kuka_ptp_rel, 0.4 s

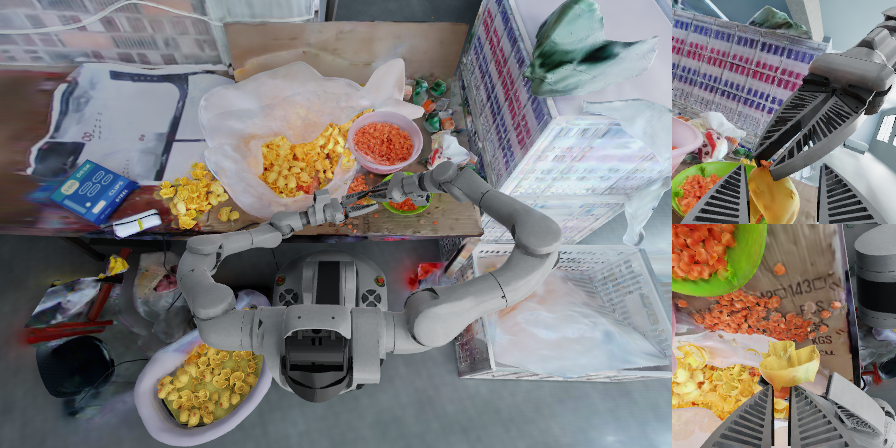R joints 43 -67 -148 -105 -114 10 -34, 553 -156 174, 29 62 -73, -94 33 -9, 14. L joints 28 38 103 -80 -87 -29 -32, 538 -154 159, 30 -95 4, -90 -27 33, 68. Camera -143 -42 1268, 46 1 -89, 2 -100 0

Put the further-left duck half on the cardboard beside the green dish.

R: PTP_REL {A1 0.38, A2 -0.30, A3 -0.19, A4 -0.16, A5 -0.35, A6 0.23, A7 -0.03}
R: GRIP(10.0)
L: PTP_REL {A1 0.13, A2 2.23, A3 0.20, A4 -1.43, A5 0.11, A6 -0.51, A7 -0.80}
L: GRIP(71.9)
